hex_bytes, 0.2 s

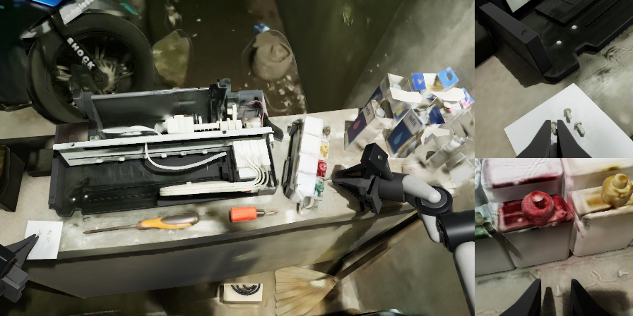R 266 680 313, -75 55 37, 44 -1 90, 18. L -337 684 168, 35 40 85, 83 30 -48, 4. Camera 713, 6 88 46, 100 -7 0

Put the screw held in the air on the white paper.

7EA7FB8177FE7F7805CB67BE8047F7800800800FFF
